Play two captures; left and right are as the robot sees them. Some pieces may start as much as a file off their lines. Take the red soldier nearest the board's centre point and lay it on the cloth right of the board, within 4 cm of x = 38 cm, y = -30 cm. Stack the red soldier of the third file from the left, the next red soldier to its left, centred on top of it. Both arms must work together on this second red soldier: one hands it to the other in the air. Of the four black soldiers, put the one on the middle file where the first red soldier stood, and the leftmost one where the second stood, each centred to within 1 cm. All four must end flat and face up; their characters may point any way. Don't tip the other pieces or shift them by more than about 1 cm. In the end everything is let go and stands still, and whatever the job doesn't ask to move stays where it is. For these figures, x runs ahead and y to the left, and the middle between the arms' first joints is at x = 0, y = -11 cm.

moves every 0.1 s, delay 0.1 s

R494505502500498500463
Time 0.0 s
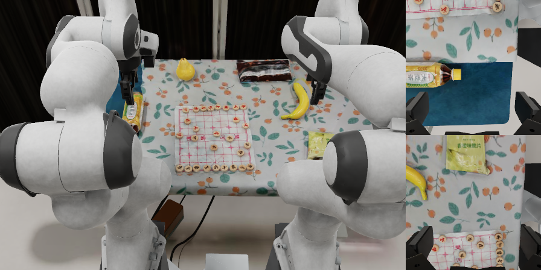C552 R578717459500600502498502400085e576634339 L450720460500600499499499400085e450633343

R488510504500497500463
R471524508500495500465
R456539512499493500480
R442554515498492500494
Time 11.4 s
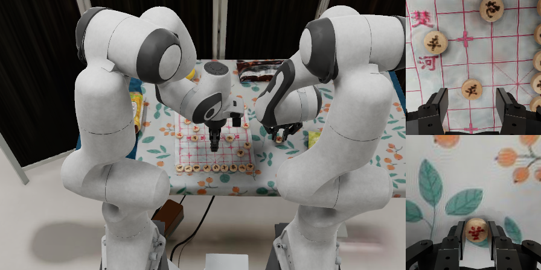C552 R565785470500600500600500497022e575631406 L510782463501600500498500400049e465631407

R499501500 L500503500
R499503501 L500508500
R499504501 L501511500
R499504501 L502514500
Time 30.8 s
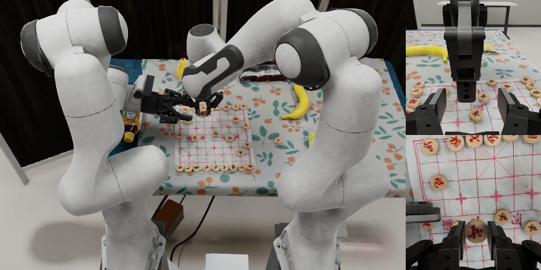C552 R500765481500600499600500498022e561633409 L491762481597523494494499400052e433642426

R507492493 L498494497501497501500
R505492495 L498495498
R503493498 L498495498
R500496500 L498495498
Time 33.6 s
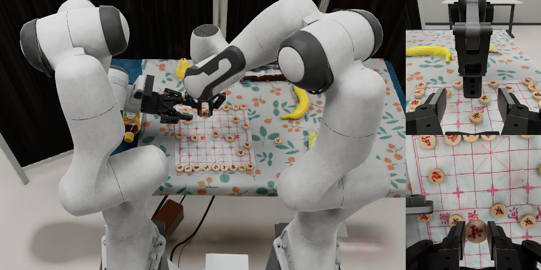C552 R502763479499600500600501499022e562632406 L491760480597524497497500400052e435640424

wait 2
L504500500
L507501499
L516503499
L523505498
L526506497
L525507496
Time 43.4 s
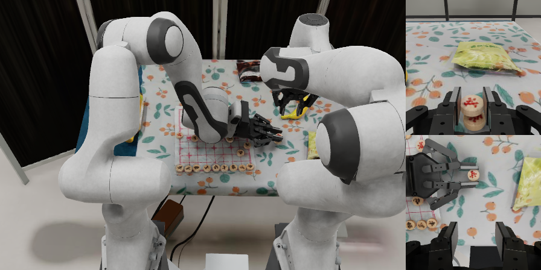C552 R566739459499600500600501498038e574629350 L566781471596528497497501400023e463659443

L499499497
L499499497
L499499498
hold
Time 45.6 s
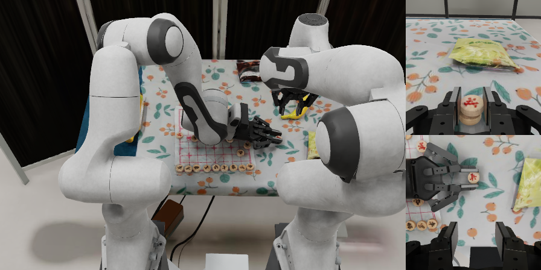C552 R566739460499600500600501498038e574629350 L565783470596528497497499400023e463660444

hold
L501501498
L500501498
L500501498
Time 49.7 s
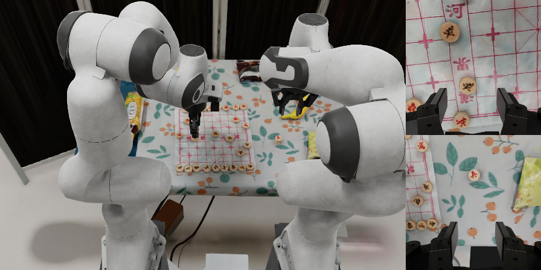C552 R566739460499600500600501498038e574629350 L494775472502600498494498400050e459629402

L500519506
L500509508502498500500
L501501510503497500500
L501498512504497500500
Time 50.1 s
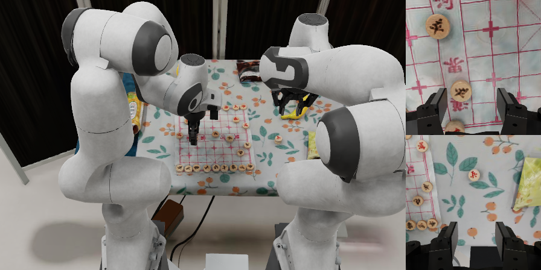C552 R566739460499600500600501498038e574629350 L493783470500600497494497400050e459632410

L501498511504497500500
L501498510504498500500
L500499508503498500500
L500500505
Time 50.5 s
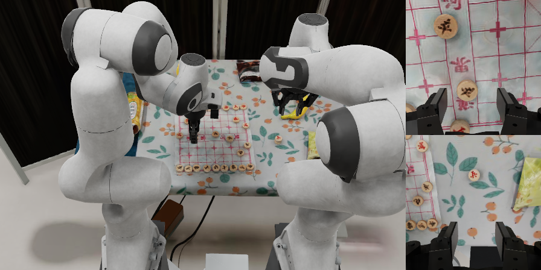C552 R566739460499600500600501498038e574629350 L493783472500600499495499400050e459632410

L500500503
hold
hold
hold
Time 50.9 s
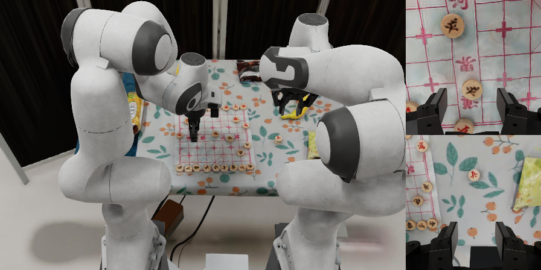C552 R566739460499600500600501498038e574629350 L493782473500600501496501400050e459632410

hold
L500505500
L500508501
L500509501
L501510501
L502507501
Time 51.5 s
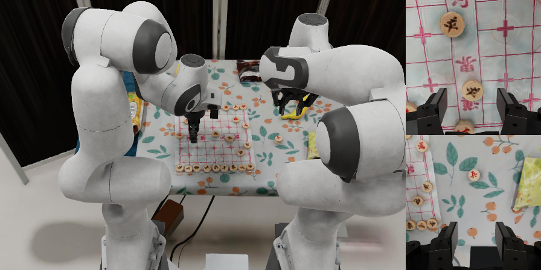C552 R566739460499600500600501498038e574629350 L493784473500600501496501400050e459632412

L502505501
L502502500
L502500500
L502500500
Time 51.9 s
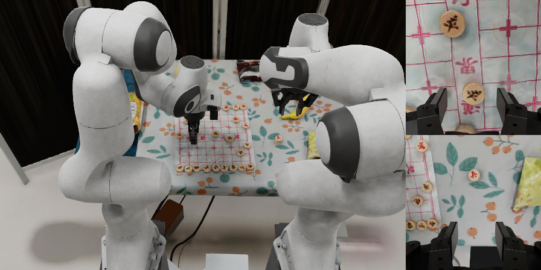C552 R566739460499600500600501498038e574629350 L493786473500600500497500400050e459633414

hold
hold
L501500499
L501501499
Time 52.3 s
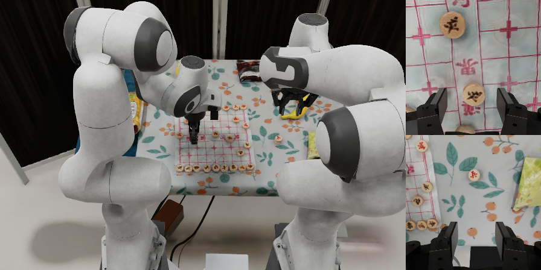C552 R566739460499600500600501498038e574629350 L493786473500600500496500400050e459633414

hold
L499501499
L499502499
L499502499
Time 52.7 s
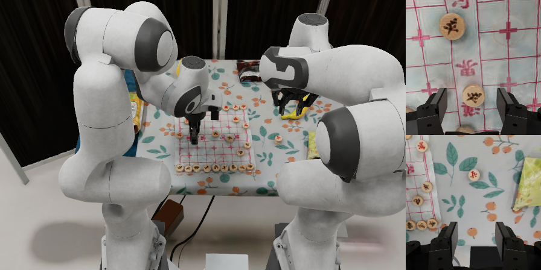C552 R566739460499600500600501498038e574629350 L494786473500600500496500400050e459634414

L499502499
L500502499
hold
L500501499500500500484
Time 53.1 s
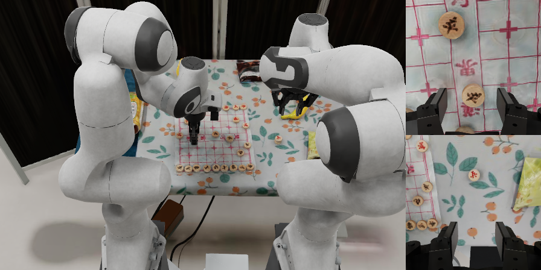C552 R566739460499600500600501498038e574629350 L493786473500600500496500400050e459634415

L500501499500500500484
L500501499500500500486
hold
L500500500500500500466
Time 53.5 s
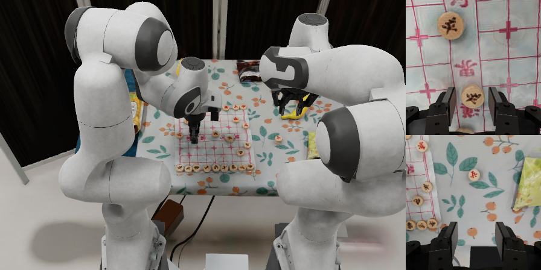C552 R566739460499600500600501498038e574629350 L493787473500600500496500400034e459634415

L499500500500500500466
L499500500500500500469
L499500500500500500478
L500500499500500500478
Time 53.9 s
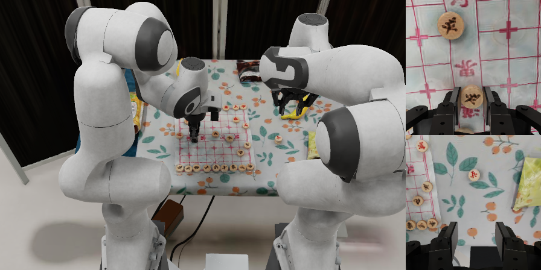C552 R566739460499600500600501498038e574629350 L493787473500600500496500400022e459634415

L500500499500500500478
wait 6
L500493499
L500486499
L501479512500504500490
L502472525500508500490
L502478532499511500490
L501488535499512500490
L501498524498509500490
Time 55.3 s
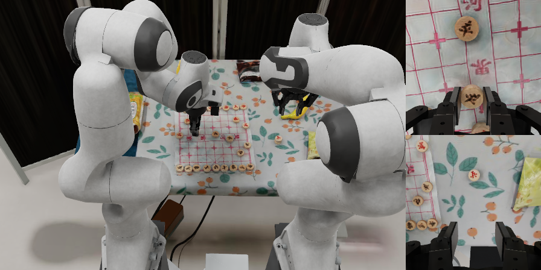C552 R566739460499600500600501498038e574629350 L494784477500600502491502400022e459633414

L502507513497506500490
L501509506497504500490
L500507505497503500490
L499503506498503500490
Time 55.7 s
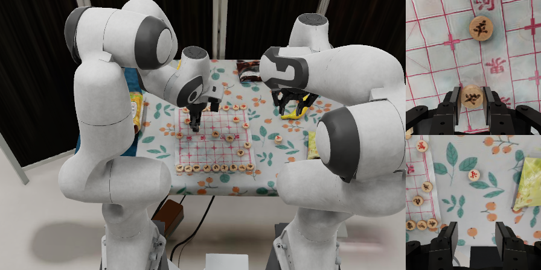C552 R566739460499600500600501498038e574629350 L495784482500600501486501401022e459635416

L499500507
L498498507
L498498507
L498498506
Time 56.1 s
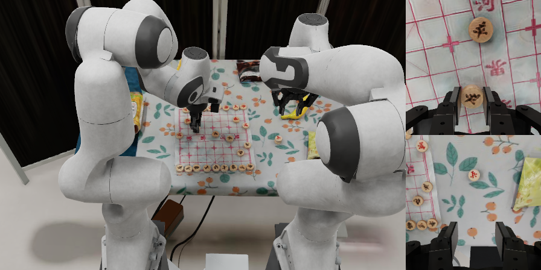C552 R566739460499600500600501498038e574629350 L495785482500600501485501401022e459635418

L498499504
hold
hold
L503501498
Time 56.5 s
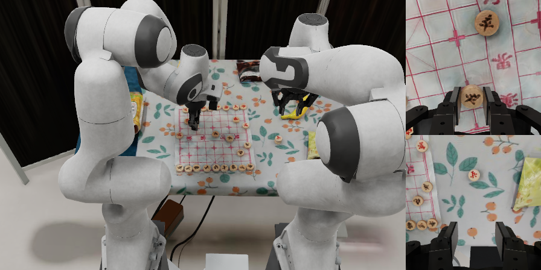C552 R566739460499600500600501498038e574629350 L494784484500600500483500401022e458635418

L503500497
L502500498
hold
hold
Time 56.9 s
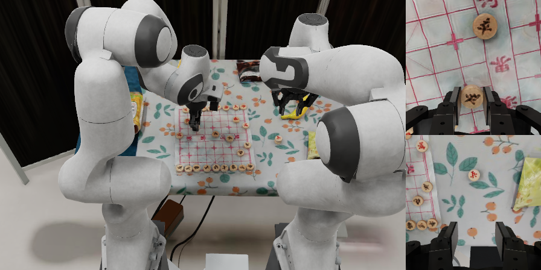C552 R566739460499600500600501498038e574629350 L494784484500600500482500402022e458636419

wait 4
L501501500
L501503500
L501504500
L501504500
L501504501
L501503501
L501503502
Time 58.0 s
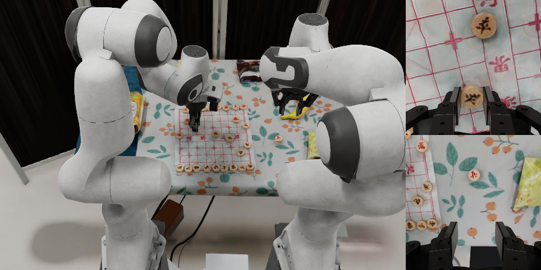C552 R566739460499600500600501498038e574629350 L494785483500600499483499402022e458636419

L501503502
L501503502
L501503502
L501503502
L500503502
L500503502
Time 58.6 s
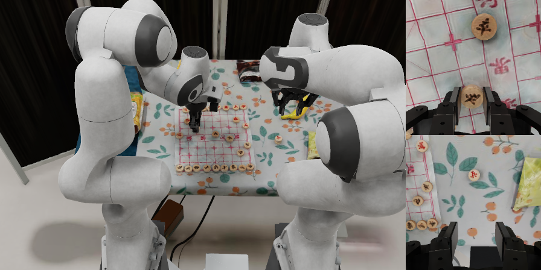C552 R566739460499600500600501498038e574629350 L495786483500600499483499401022e458636420

L499502501
hold
L500501501
hold
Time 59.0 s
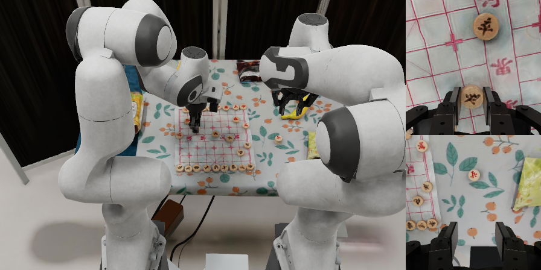C552 R566739460499600500600501498038e574629350 L494786483501600499483499401022e458637420

L500501500
L500501500500500500524
L500501500500500500524
L499501500500500500524
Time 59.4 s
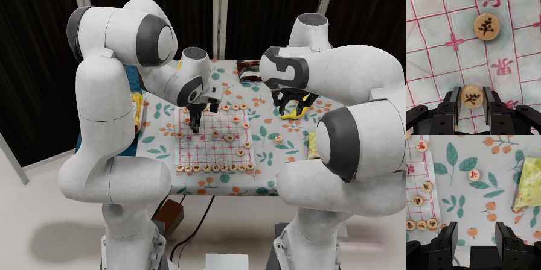C552 R566739460499600500600501498038e574629350 L495787484500600500483500401027e458637420

L499500500500500500515
hold
hold
hold
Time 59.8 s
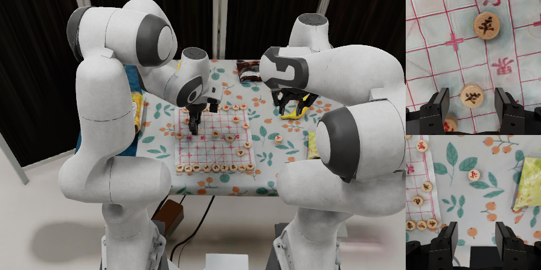C552 R566739460499600500600501498038e574629350 L494787484500600500483500401046e458637421

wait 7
L500492500
L500484500
L499464498
L497444495
L491435490
L485434486
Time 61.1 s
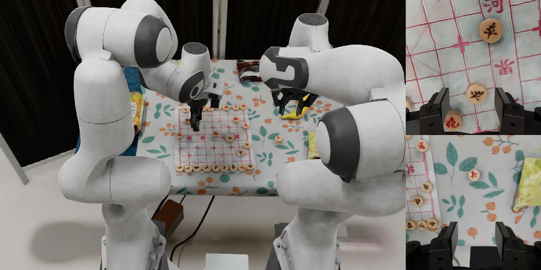C552 R566739460499600500600501498038e574629350 L496781485501600500484500401046e458635416

L483447483
L484463480
L488480481
L492491483
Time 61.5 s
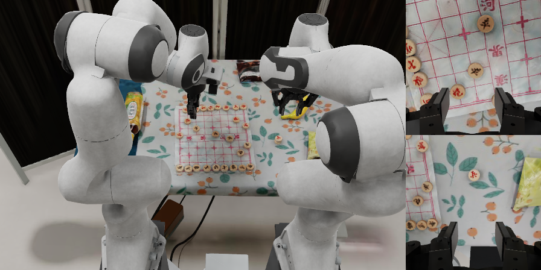C552 R566739460499600500600501498038e574629350 L493767485500600501484501401046e458629403

L495497485
L496498487
L497497488
L497496491
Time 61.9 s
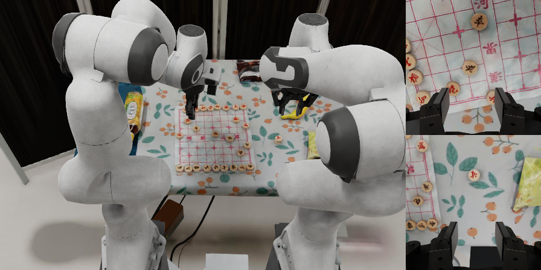C552 R566739460499600500600501498038e574629350 L492765483500600501484501401046e458628400

L497495494
L498495496
L499496498
hold
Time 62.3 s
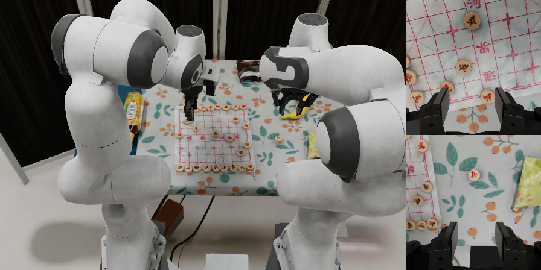C552 R566739460499600500600501498038e574629350 L491764481500600500483500401046e458628398

hold
L501502501
L501502501
L501502501
L501502501
L501502501
L501502501
L501502501
L501502501
L501502501
L501502501
L501502501
L501502501
L501502501
L501501502
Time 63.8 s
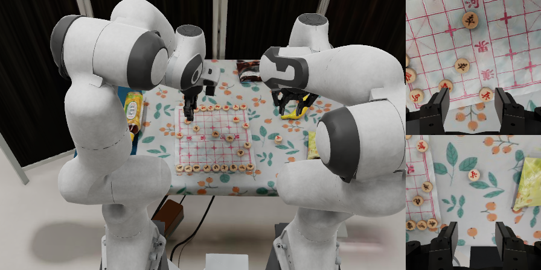C552 R566739460499600500600501498038e574629350 L491764480500600500483500401046e458627397

L501500502
L501500503
L501499503
L501499503
L501499502
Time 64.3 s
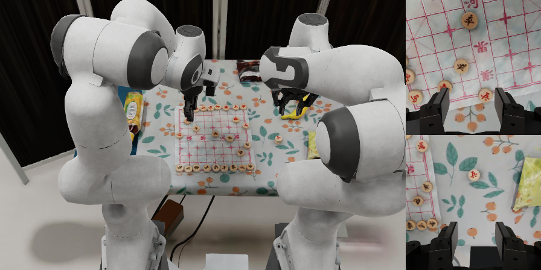C552 R566739460499600500600501498038e574629350 L491764480500600500483499401046e458627397

hold
hold
hold
hold
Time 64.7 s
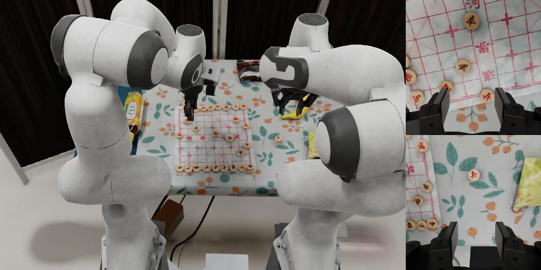C552 R566739460499600500600501498038e574629350 L491764481500600500483500401046e458627397

hold
hold
hold
hold
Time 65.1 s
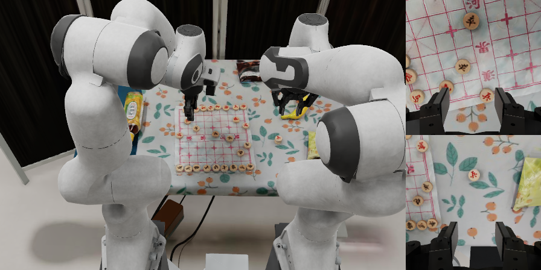C552 R566739460499600500600501498038e574629350 L491764481500600500483500401046e458627397

hold
hold
hold
hold
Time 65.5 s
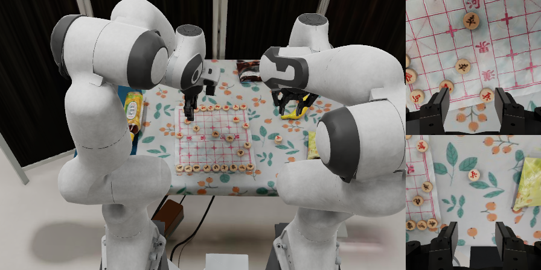C552 R566739460499600500600501498038e574629350 L491764481500600500483500401046e458627397

hold
hold
hold
hold
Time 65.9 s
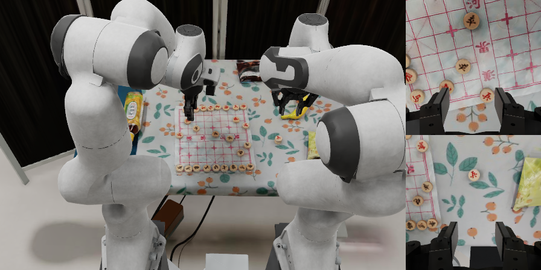C552 R566739460499600500600501498038e574629350 L491764481500600500483500401046e458627397

done
